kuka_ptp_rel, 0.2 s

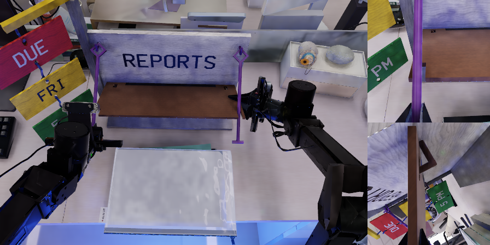R joints -9 108 69 13 -62 90, 482 -212 173, 53 81 -24, -46 4 -89, 6. L joints -28 78 64 -18 -19 -9, 393 159 227, 83 -9 -55, -12 -99 -2, 8. Camera 6 -6 899, 49 -7 -87, -10 -99 3

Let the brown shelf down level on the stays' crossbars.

R: GRIP(0.0)
L: PTP_REL {A1 -0.20, A2 -0.01, A3 -3.57, A4 5.86, A5 -0.78, A6 0.46}
L: GRIP(0.0)
